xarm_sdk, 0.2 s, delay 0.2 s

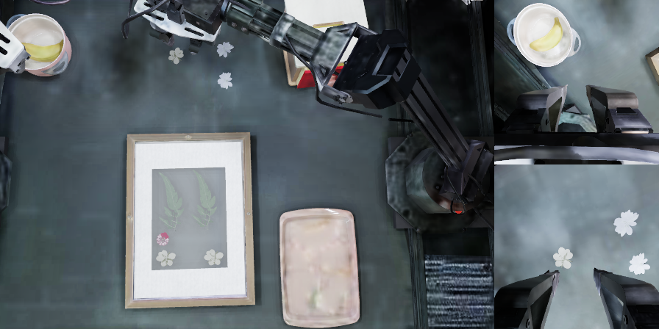R 269 36 60, 0 1 -100, -38 -92 -1, 37. L 187 303 167, 1 -1 -100, -57 -82 0, 24. Camera -79 -55 810, 14 -4 -99, -1 -100 4
right.set_servo_cartesian([269.1, 35.9, 60.2, -179.3, 0.3, -22.6])
right.set_gripper_position(513)
left.set_servo_cartesian([187.0, 303.0, 166.9, 180.0, -0.5, -34.9])
left.set_gripper_position(331)

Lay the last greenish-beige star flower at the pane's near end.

right.set_servo_cartesian([285.4, 31.8, 50.0, -180.3, 0.4, -25.8])
right.set_gripper_position(516)
left.set_servo_cartesian([187.0, 302.9, 167.0, 180.0, -0.5, -34.9])
left.set_gripper_position(326)
